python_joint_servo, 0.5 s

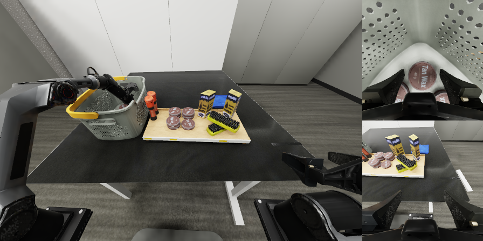R joints 5 -4 -28 -4 72 1, 90 -338 202, 78 -2 -63, -2 -100 1, 106. L joints 4 143 -119 -24 52 56, 566 251 29, 31 -32 -89, -70 -72 1, 89. Camera -22 -24 439, 73 -2 -68, -4 -100 -1
right.servo_j([0.079, -0.076, -0.484, -0.063, 1.258, 0.022])
right.gripper.move(0.106)
left.servo_j([0.071, 2.493, -2.076, -0.420, 0.910, 0.977])
left.gripper.move(0.089)

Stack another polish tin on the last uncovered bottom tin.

left.servo_j([0.074, 2.499, -2.072, -0.424, 0.911, 0.982])
left.gripper.move(0.090)
